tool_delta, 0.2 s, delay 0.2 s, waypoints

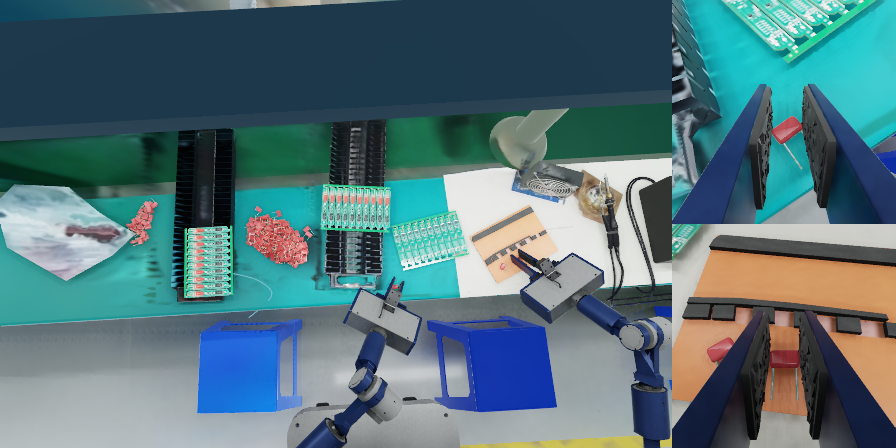R 440 1132 175, -41 68 60, 83 0 56, 15. L 142 1142 110, 32 69 65, 90 0 -44, 15. Camera 1162, 0 97 22, 100 0 0

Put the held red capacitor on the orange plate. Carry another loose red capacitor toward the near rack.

R499500506499501499485 L500500500500500500485
